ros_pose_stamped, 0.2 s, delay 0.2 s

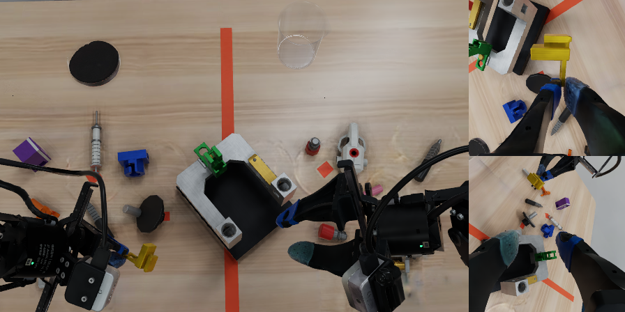R 221 -65 233, 2 91 -42, 66 30 69, 36. L 221 131 140, 4 -62 -78, -84 40 -36, 3. Camera 129 -4 816, 30 -1 -95, -4 -100 0
right_pose: {position: {x: 0.2214, y: -0.0651, z: 0.2326}, orientation: {x: -0.303, y: -0.786, z: -0.508, w: 0.180}}
right_gripper: {position: 0.0357}
left_pose: {position: {x: 0.2208, y: 0.1314, z: 0.1401}, orientation: {x: 0.460, y: -0.825, z: 0.296, w: 0.142}}
left_gripper: {position: 0.0029}

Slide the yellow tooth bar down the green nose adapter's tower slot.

right_pose: {position: {x: 0.2292, y: -0.0427, z: 0.2404}, orientation: {x: -0.175, y: -0.844, z: -0.478, w: 0.168}}
right_gripper: {position: 0.0355}
left_pose: {position: {x: 0.2292, y: 0.1156, z: 0.1643}, orientation: {x: 0.329, y: -0.871, z: 0.330, w: 0.154}}
left_gripper: {position: 0.0000}
